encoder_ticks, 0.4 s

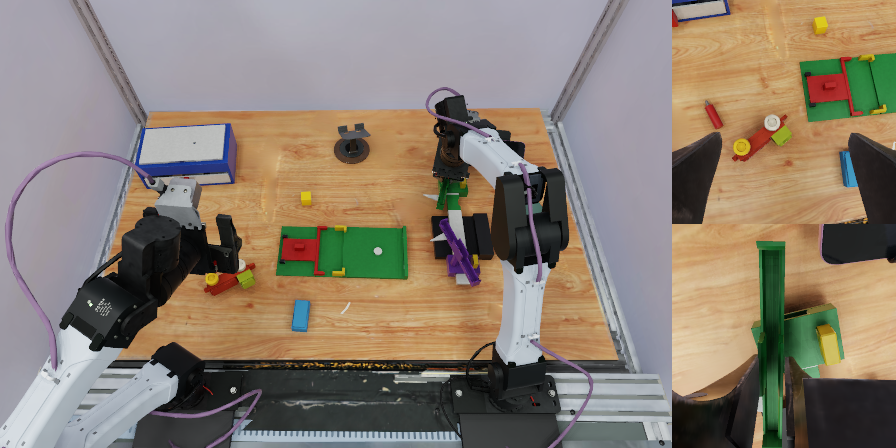R joints 10 122 97 -38 13 23, 485 -240 64, 47 -14 -87, -27 -96 1, 16. L joints -31 34 51 -45 -17 -14, 206 233 257, 87 -18 -46, -16 -98 7, 90. Camera -196 -4 958, 52 2 -85, 1 -100 -2
2163,3441,3154,1614,2194,2307,16,1699,2437,2623,1540,1854,1894,90

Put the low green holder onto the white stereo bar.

2161,3442,3148,1636,2191,2307,0,1699,2437,2623,1540,1854,1894,90
